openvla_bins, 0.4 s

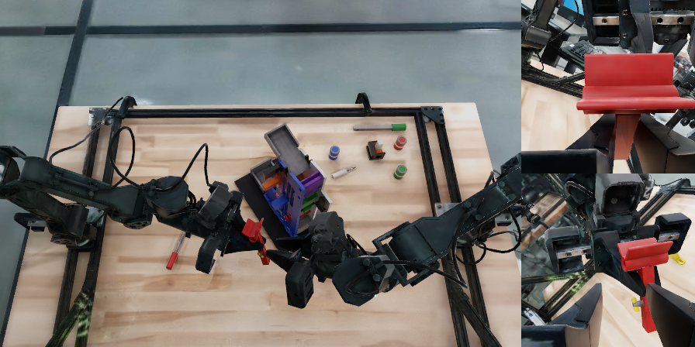R 31 132 741, -87 -12 48, 49 -43 76, 30. L -4 131 799, 94 33 -7, -24 52 -82, 12. Camera 1041, -1 -43 -90

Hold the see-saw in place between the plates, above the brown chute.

145 118 104 106 107 171 95 136 105 103 84 142 102 0
